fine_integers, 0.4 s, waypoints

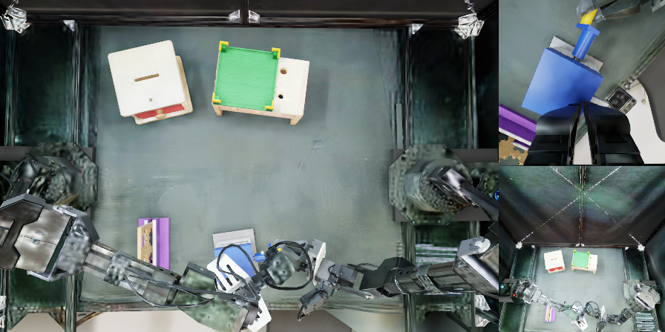R -147 -86 65, 31 88 -37, -61 -12 -78, 13. L -206 13 141, -1 -2 -100, -81 -59 3, 0. Camera -2 2 884, 6 -2 -100, 0 -100 2
-14661,-8621,6494,-17607,8564,1549,1342,-20647,1303,14079,27781,-14050,-34,0

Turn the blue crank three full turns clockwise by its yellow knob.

-16224,-8743,6297,-17517,8622,1644,0,-20562,1408,13885,27815,-14078,-41,0
